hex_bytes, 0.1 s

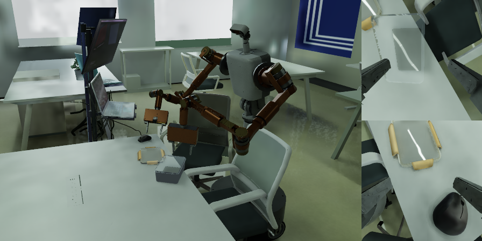R -179 807 1990, -13 80 -59, -99 -8 11, 84. L 7 745 1563, -4 99 13, 97 7 -23, 84. Camera 896, 0 34 94, 100 0 0

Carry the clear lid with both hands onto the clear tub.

84180F8358377F17C803380080080080080080000B
